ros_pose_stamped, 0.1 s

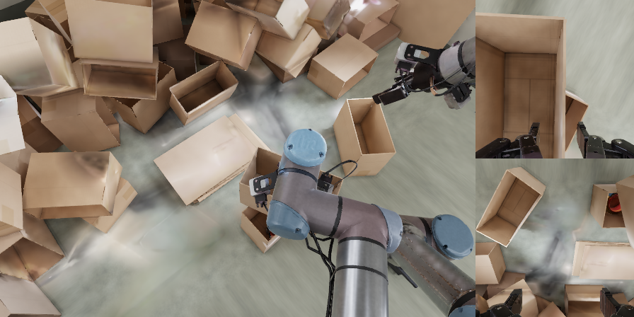R 376 -330 520, 50 2 -87, -2 100 0, 87. L 345 19 341, 0 -1 -100, -46 89 -1, 46. Camera 207 290 1127, 36 -29 -89, -62 -78 0
right_pose: {position: {x: 0.3757, y: -0.3300, z: 0.5197}, orientation: {x: -0.011, y: 0.967, z: 0.006, w: 0.256}}
right_gripper: {position: 0.0874}
left_pose: {position: {x: 0.3445, y: 0.0191, z: 0.3414}, orientation: {x: -0.237, y: 0.972, z: -0.003, w: 0.001}}
left_gripper: {position: 0.0462}

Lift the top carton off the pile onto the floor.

left_pose: {position: {x: 0.3442, y: 0.0199, z: 0.3322}, orientation: {x: -0.236, y: 0.972, z: 0.001, w: 0.001}}
left_gripper: {position: 0.0059}
